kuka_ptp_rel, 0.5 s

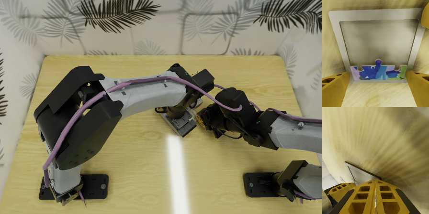R joints 42 84 25 6 -6 98, 220 -88 16, 38 47 -80, -69 -43 -58, 0. L joints -55 118 81 -54 0 -4, 212 3 16, -1 1 -100, -78 -63 0, 90. Camera 9 53 633, 37 -1 -93, -1 -100 1

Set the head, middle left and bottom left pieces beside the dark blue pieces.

L: PTP_REL {A1 -0.09, A2 0.34, A3 -0.35, A4 0.76, A5 0.00, A6 -0.09}
L: GRIP(90.4)
